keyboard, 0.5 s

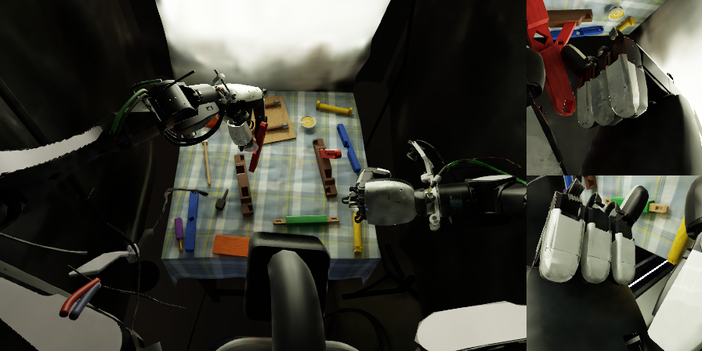R 231 647 343, -4 97 25, 99 1 14, 37, tips 45 103 68, 46 41 74, 24 75 6, 38 73 -9, 50 73 -26. L -11 598 432, 71 60 -36, 33 17 93, 18, tips 39 -94 70, 39 -49 73, 23 -73 11, 38 -73 -4, 48 -73 -18. Camera 755, 1 86 50, 100 -1 0

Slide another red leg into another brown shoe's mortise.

R> z6 L> a21 f6 w4 k10 q12 l3 x18
